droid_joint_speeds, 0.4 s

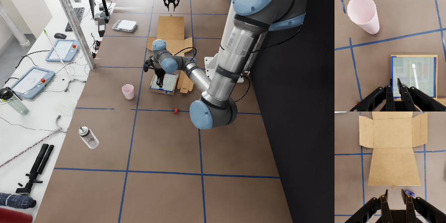R joints 59 -102 117 -78 127 -48, 396 -568 161, 0 -1 -100, 100 -1 0, 45. L joints -37 -117 -99 -94 -114 -52, 447 233 70, 0 0 -100, -19 -98 0, 20. Camera 372 1111 1020, 2 -57 -82, -100 -3 -1

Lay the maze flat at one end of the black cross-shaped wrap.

[0.00, 0.00, 0.00, 0.00, 0.00, 0.00, 0.49, 0.00, 0.00, 0.00, 0.00, 0.00, 0.00, 0.78]
